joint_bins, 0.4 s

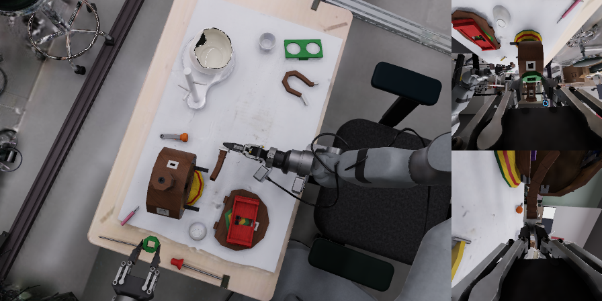R joints 40 14 -136 100 -8 -6 50, 482 -353 84, 91 35 -22, 19 12 97, 12. L joints -55 -45 107 -117 84 -2 -4, 462 -31 223, 34 -78 -53, 91 42 -5, 37. Camera 399 -233 1037, 8 -11 -99, -78 -62 1

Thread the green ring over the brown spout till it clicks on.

119 133 133 132 127 118 140 0 128 131 125 126 132 137 131 0
